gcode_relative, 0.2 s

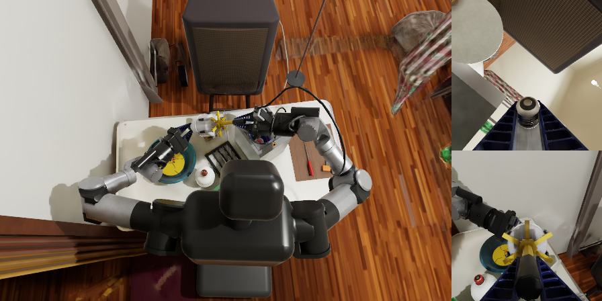R 398 3 419, 19 94 -27, 98 -20 -1, 23. L 441 205 261, 80 -55 -24, 52 43 74, 25. Camera -45 28 1403, 31 1 -95, 2 -100 -1

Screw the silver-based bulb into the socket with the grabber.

T1 G91 G1 X1.1 Y3.5 Z-2.8 A0.0 B0.0 C0.0 S0.0
T2 G91 G1 X-0.2 Y-4.2 Z3.3 A0.0 B0.0 C0.0 S0.0
